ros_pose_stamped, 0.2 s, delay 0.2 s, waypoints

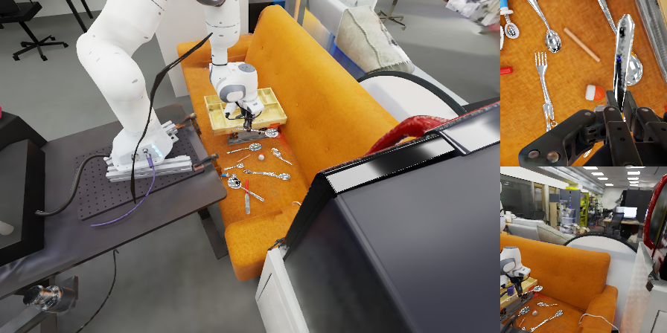R 454 78 219, 2 1 -100, 64 77 2, 11. Camera 78 -663 1038, 27 52 -81, 89 -46 0
pose: {position: {x: 0.4535, y: 0.0778, z: 0.2189}, orientation: {x: 0.337, y: 0.941, z: 0.006, w: 0.007}}
gripper: {position: 0.0114}

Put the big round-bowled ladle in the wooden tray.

pose: {position: {x: 0.4557, y: 0.1058, z: 0.2248}, orientation: {x: 0.252, y: 0.968, z: -0.001, w: 0.002}}
gripper: {position: 0.0000}
